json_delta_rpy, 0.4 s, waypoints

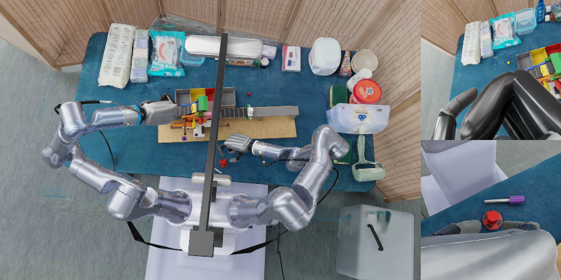R 236 -56 41, -61 35 -71, 51 86 0, 31, tips -12 98 119, -23 130 134, -28 81 85, -45 82 78, -63 85 73. L 310 200 395, 60 33 -73, 2 -92 -40, 37, tips -4 89 124, 14 126 148, 16 84 79, 34 89 74, 51 87 66. Camera -70 -10 1304, 29 3 -96, 9 -100 0

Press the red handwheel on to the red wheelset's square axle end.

{"right": {"position": {"x": -8.9, "y": 6.6, "z": -9.7}, "rotation": {"roll": 0.0, "pitch": -0.1, "yaw": 0.0}, "grip": 0.35, "thumb": {"thumb_x": 0.2, "thumb_y": 0.5, "thumb_z": -0.8}, "index": {"index_x": 0.0, "index_y": -0.8, "index_z": -0.1}}, "left": {"position": {"x": -0.4, "y": 0.0, "z": 0.1}, "grip": 0.42, "thumb": {"thumb_x": -0.1, "thumb_y": 0.2, "thumb_z": -0.3}, "index": {"index_x": 0.0, "index_y": -0.4, "index_z": -0.1}, "middle": {"middle_x": 0.0, "middle_y": 0.0, "middle_z": -0.1}, "little": {"little_x": 0.0, "little_y": 0.0, "little_z": -0.1}}}
